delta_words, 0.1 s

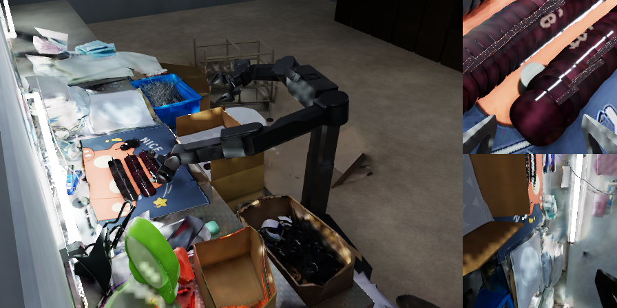R -81 879 1801, -87 37 -34, -35 -93 -12, 99. L -294 1085 1422, -48 84 25, 24 -15 96, 77. Camera 1116, 0 56 83, 100 0 0

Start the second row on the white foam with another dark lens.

R right 1 up 2 near 1 open 1 L down 4 tipaway 0 open 1
